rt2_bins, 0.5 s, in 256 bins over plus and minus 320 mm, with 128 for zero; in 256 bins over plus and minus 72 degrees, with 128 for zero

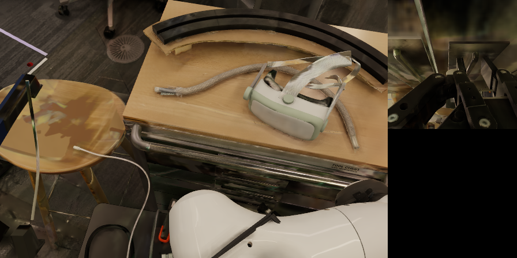R 337 -113 -347, 70 71 1, 0 1 -100, 26. Camera -102 14 794, 51 11 -85, 21 -98 0

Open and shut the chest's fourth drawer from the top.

0 128 128 128 128 128 128 179
